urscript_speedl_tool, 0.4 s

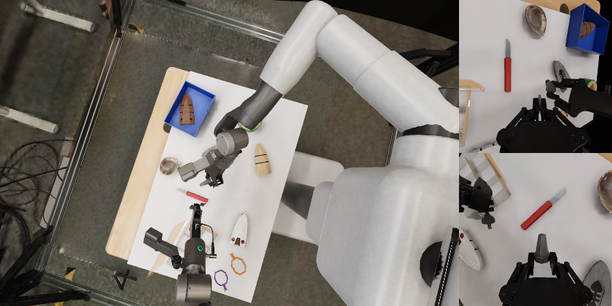R -77 821 -49, -32 83 -46, -48 27 83, 25. L -117 757 -132, -10 80 60, 27 -56 79, 3. Camera 927, -1 100 6, 100 1 0

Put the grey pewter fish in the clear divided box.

speedl(in_tool([0.074, 0.086, 0.025, -0.25, -0.13, 0.03]), a=5) # right
rq_move(255) # right
speedl(in_tool([-0.017, -0.034, -0.009, 0.05, -0.18, 0.27]), a=5) # left
rq_move(255) # left
